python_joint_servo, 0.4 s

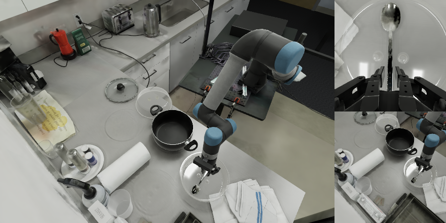R joints -181 -40 97 -155 -80 -10, 674 164 31, 14 16 -98, 17 -98 -14, 21. Camera 1086 293 1048, -43 -44 -79, -72 69 0
arm.servo_j([-3.159, -0.706, 1.699, -2.703, -1.403, -0.166])
arm.gripper.move(0.021)

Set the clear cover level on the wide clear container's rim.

arm.servo_j([-3.159, -0.770, 1.707, -2.648, -1.402, -0.166])
arm.gripper.move(0.020)
